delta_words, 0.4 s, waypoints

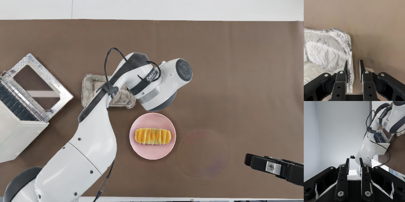R 181 354 -69, -97 9 24, 9 100 -2, 26. L -81 842 141, -50 87 -4, 87 50 2, 22. Camera 874, 0 99 11, 100 0 0

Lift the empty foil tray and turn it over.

R right 0 close 1 L left 9 down 13 near 1 tipaway 0 open 1
